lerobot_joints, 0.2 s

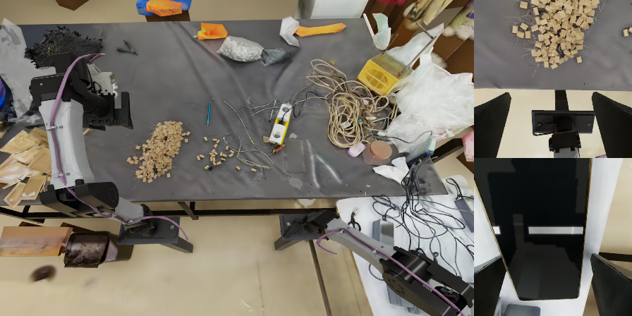R joints -148 133 100 -47 5 25, -380 -544 -5, -19 -1 -98, -11 99 1, 87. L joints 11 86 110 -88 4 9, 274 356 312, 43 1 -90, 2 -100 0, 87. Camera -157 -26 897, 46 -1 -89, -3 -100 -1
{"right_j1.pos": -148.1, "right_j2.pos": 132.9, "right_j3.pos": 99.6, "right_j4.pos": -46.9, "right_j5.pos": 5.4, "right_j6.pos": 25.2, "right_grip.pos": 100, "left_j1.pos": 10.8, "left_j2.pos": 86.4, "left_j3.pos": 109.7, "left_j4.pos": -87.9, "left_j5.pos": 4.3, "left_j6.pos": 9.0, "left_grip.pos": 100}

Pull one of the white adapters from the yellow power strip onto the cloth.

{"right_j1.pos": -147.9, "right_j2.pos": 129.1, "right_j3.pos": 102.2, "right_j4.pos": -50.6, "right_j5.pos": 6.6, "right_j6.pos": 25.6, "right_grip.pos": 100, "left_j1.pos": 10.8, "left_j2.pos": 86.4, "left_j3.pos": 109.7, "left_j4.pos": -87.9, "left_j5.pos": 4.3, "left_j6.pos": 9.0, "left_grip.pos": 100}
